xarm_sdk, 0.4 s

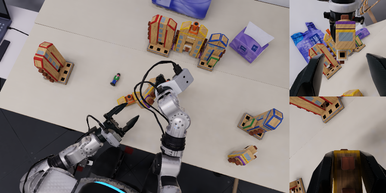R 407 38 150, 61 30 -73, -27 -79 -55, 31. L 263 88 154, 87 -45 19, -29 -78 -56, 55. Camera 137 -22 857, 26 12 -96, 43 -90 0
right.set_servo_cartesian([407.0, 37.6, 149.9, -143.1, -23.5, -35.7])
right.set_gripper_position(322)
left.set_servo_cartesian([263.0, 87.8, 153.9, -71.5, -54.1, -132.7])
left.set_gripper_position(564)

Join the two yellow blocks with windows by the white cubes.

right.set_gripper_position(0)
left.set_servo_cartesian([286.5, 74.2, 158.9, -71.3, -54.2, -132.5])
left.set_gripper_position(572)
